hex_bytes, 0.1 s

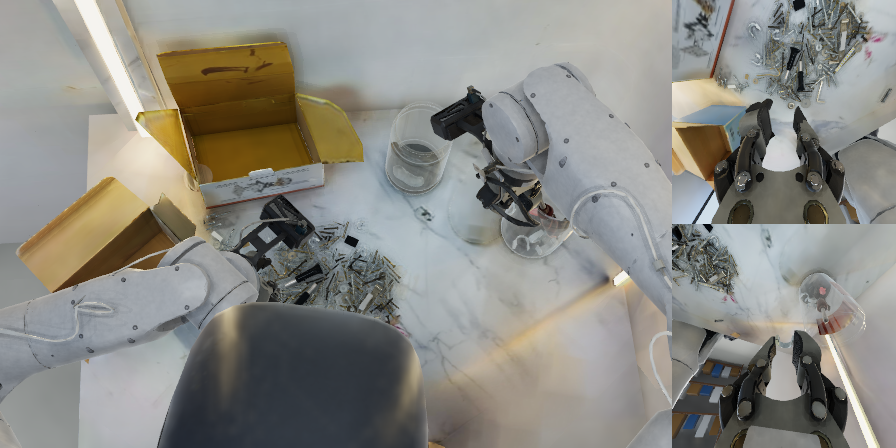R 225 1048 363, 3 100 -6, 85 1 53, 23. L -102 1147 275, 18 95 25, 72 5 -69, 27. Camera 1273, 0 95 30, 100 0 0

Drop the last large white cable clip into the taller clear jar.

7DA8DD8268077E381FFFF82386F8BE80C7817A2C8D
